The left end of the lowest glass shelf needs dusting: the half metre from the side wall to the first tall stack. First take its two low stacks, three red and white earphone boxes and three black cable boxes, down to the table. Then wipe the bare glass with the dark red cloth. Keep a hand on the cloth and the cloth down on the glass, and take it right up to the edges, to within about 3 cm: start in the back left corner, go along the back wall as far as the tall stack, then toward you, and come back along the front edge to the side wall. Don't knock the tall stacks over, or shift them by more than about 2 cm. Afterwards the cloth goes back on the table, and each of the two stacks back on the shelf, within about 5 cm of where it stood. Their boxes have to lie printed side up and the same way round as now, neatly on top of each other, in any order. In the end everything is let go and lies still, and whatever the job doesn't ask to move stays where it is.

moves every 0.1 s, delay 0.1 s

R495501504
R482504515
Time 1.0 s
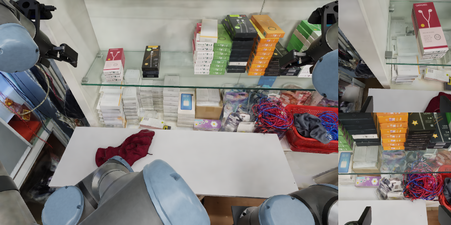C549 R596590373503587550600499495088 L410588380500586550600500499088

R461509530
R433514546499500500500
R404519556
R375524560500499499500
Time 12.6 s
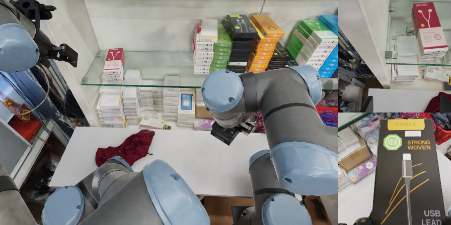C549 R549629348535585539574500433070 L410588380500586550600500499088

R497597517499505500490
R507606518500505500490
R518609516500506500490
R529608513500506500490
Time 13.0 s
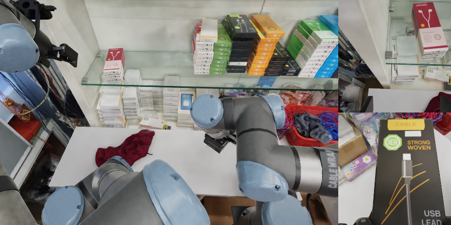C549 R548649352537585537572500431070 L410588380500586550600500499088

R538602509500505500490
R544592505500505500490
R546578501500504500490
R543562499500504500490
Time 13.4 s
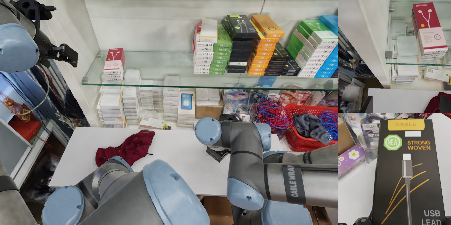C549 R557676355538585536568500427070 L410588380500586550600500499088

R534545498
R523528498
R513516499
R507508500
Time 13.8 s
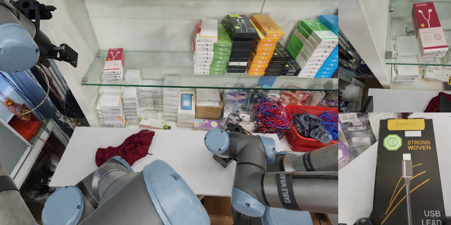C549 R565686354539585535567500425070 L410588380500586550600500499088

R503504500
R501502500
hold
hold
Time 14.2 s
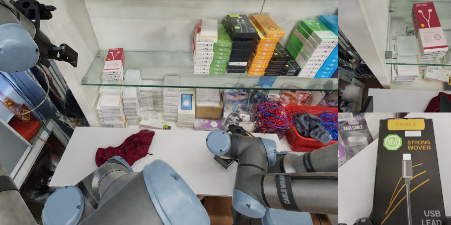C549 R566687354539585535566500425070 L410588380500586550600500499088

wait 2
L501502503
L503509512500499500500
L509519526500498501500
L517530541500496501500
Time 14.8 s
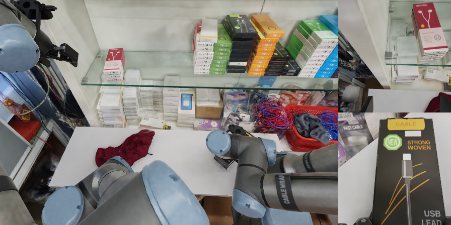C549 R566687354539585535567500425070 L411588381500586550600501499088

L530540554501495501500
L544547562503493501500
L558550564505493500500
L567549559507493499500
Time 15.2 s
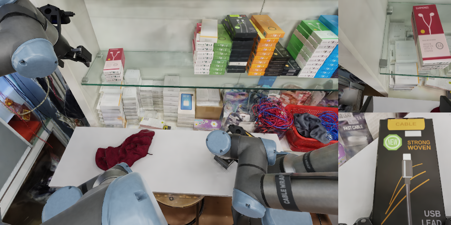C549 R566687354539585535567500425070 L418598395497586551600502504088

L567543549508493499500
L556533535507495498500
L540522522505496499500
L524513512503498499500
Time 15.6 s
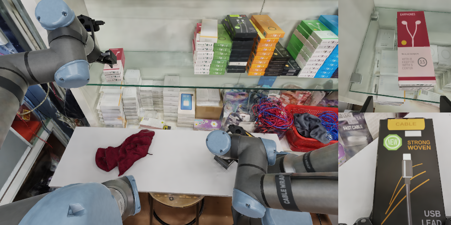C549 R566687354539585535567500425070 L432608406495583556600500509088

L513507506
L506504502
L503503501
L501502500
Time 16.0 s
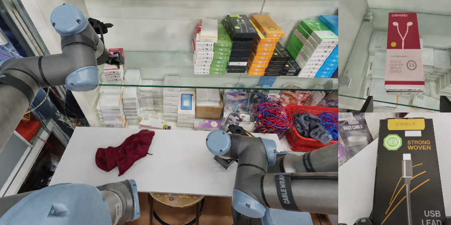C549 R566687354539585535566500425070 L435609408494582557600500510088

hold
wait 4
L499501506
L499502512
L498502517
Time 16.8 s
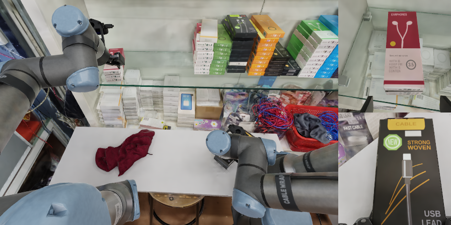C549 R566687354539585535566500425070 L435610408494582557599500510088

L499501517
L499501519
L499502520
L498502522
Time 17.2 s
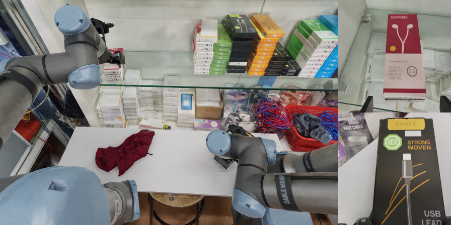C549 R566687354539585535566500425070 L435611412494582557600500510088

L498502524
L498503524
L498502522
L499505521
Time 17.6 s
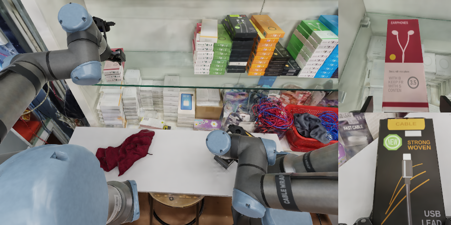C549 R565687354539585535566500425070 L434612418494582557600500510088

L499508520
L499511520
L499513520
L499510515
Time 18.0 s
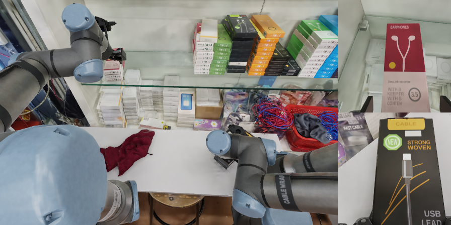C549 R565687354539585535566500425070 L434614422494582557600500510088

R500504500 L499512514
R500509500 L499513513
R501511501 L499513512
R501510500500500500519 L499510509500500500460
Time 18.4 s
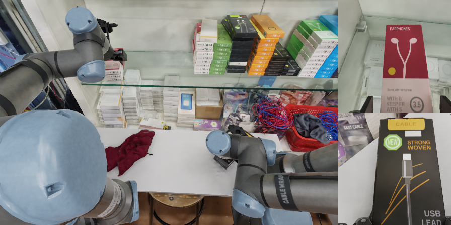C549 R565688354539585535566500425070 L434617426494582557600500510088

R501507500500500500519 L500507505500500500460
R501504500500500500519 L500504503500500500460
R501503499500500500519 L500502501
R501502499500500500519 L501501501500500500460
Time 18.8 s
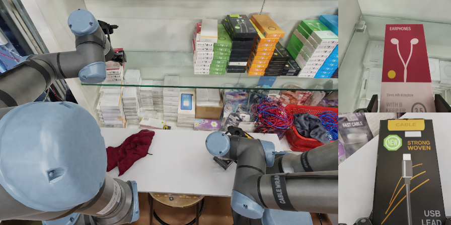C549 R565690354539585535567500425077 L433618427494582557600500510071

L501501500500500500460
L501501500500500500460
L501501500500500500460
L500501500500500500460
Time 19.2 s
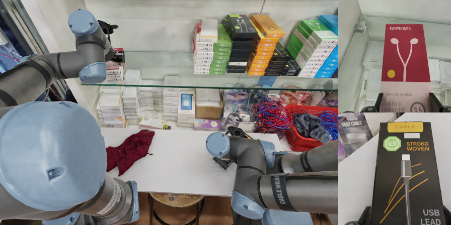C549 R565690354539585535567500425088 L434618427494582557599500510062

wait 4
L501498497
L501495494
L501492491
L501490490
L501489490
L501489490
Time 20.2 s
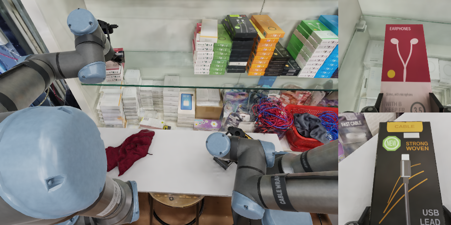C549 R566690354539585535567500425088 L434617425494582557599500510062

L501490491
L501491492
L501492493
L501493493
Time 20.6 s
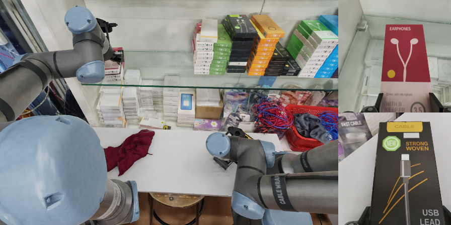C549 R566690354539585535567500425088 L434615423494582557599500510062

L500494494
L500494494
L500495494
L500495495
